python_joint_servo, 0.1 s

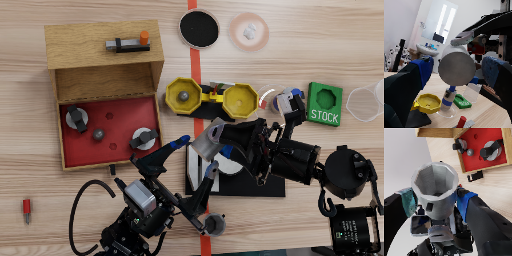R joints 0 4 -8 104 68 -28 -66, 273 28 204, 34 82 -47, -23 -41 -88, 40. L joints -2 -27 53 64 -31 -21 -71, 253 53 204, 69 -57 44, -72 -61 34, 54. Camera 152 207 873, 20 -20 -96, -4 -98 20
right.servo_j([0.007, 0.073, -0.140, 1.808, 1.190, -0.484, -1.153])
right.gripper.move(0.040)
left.servo_j([-0.032, -0.480, 0.919, 1.121, -0.542, -0.373, -1.244])
left.gripper.move(0.054)

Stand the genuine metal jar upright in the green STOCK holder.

right.gripper.move(0.000)
left.servo_j([-0.001, -0.526, 0.920, 1.143, -0.541, -0.379, -1.274])
left.gripper.move(0.055)
